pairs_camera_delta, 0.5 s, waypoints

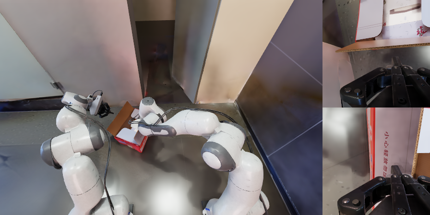R -140 156 1049, -19 56 81, -92 -39 5, 0. L -398 44 1115, 65 33 69, -28 94 -19, 0. Camera 1106, -1 -65 -76

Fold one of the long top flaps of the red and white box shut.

R: position x=-46 y=+25 z=+63 rotation rx=-1.1 ry=+0.6 rz=+0.2 grip=+1 | L: position x=+38 y=+15 z=+18 rotation rx=+0.0 ry=+1.9 rz=+1.1
